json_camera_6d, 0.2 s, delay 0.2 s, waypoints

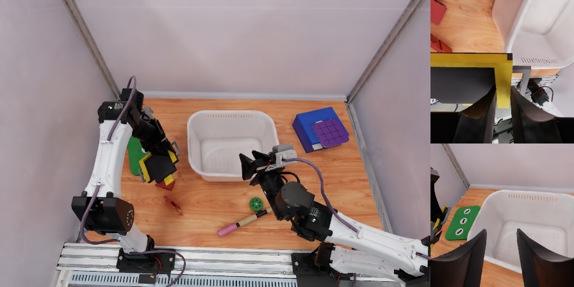R 97 34 711, -36 -82 46, 91 -19 37, 37. L -150 24 820, 43 30 85, 79 -59 -19, 16. Camera 970, -1 -51 -86
{"right": {"position": [0.097, 0.034, 0.711], "rotation": [0.211, -0.546, -0.811, 0.910, -0.193, 0.367], "gripper": 0.037}, "left": {"position": [-0.150, 0.024, 0.820], "rotation": [-0.443, -0.755, 0.485, 0.787, -0.586, -0.194], "gripper": 0.016}}

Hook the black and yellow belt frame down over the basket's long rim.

{"right": {"position": [0.098, 0.038, 0.713], "rotation": [0.197, -0.544, -0.816, 0.918, -0.190, 0.348], "gripper": 0.038}, "left": {"position": [-0.089, -0.017, 0.777], "rotation": [-0.581, -0.617, 0.531, 0.505, -0.785, -0.360], "gripper": 0.000}}
